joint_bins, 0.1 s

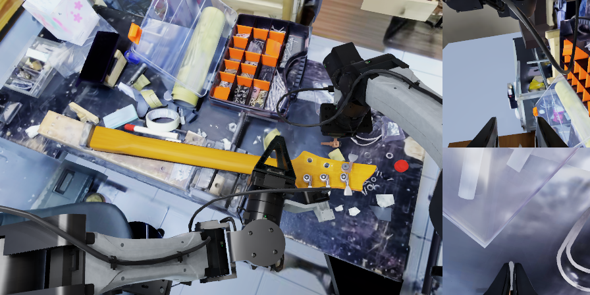R joints 28 134 106 -61 0 20, 397 -101 17, 1 0 -100, 13 -99 0, 5. L joints -71 91 35 53 -68 94, 263 33 213, 100 -5 -3, -2 14 -99, 29. Camera 70 40 721, 32 16 -93, 20 -97 -10

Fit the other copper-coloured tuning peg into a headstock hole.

128 125 132 121 128 128 0 128 128 128 128 128 128 78
